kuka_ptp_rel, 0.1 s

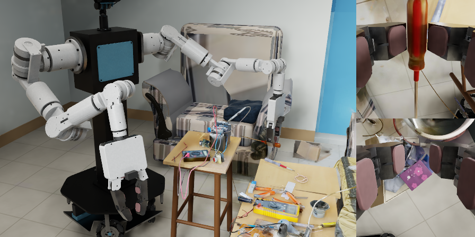R joints 152 -89 61 66 21 -110 -146, 666 -387 157, 24 -4 -97, -16 -99 0, 43. L joints -141 -65 117 -53 -37 97 -15, 616 634 94, 0 0 -100, 16 -99 0, 23. Torso joints 22. Base. Camera 1603 -1119 956, -66 67 -34, 71 70 0

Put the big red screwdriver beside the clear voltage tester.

R: GRIP(43.8)
L: GRIP(21.9)
SET_base({forward 4.2, left 2.6, turn_left -0.30})
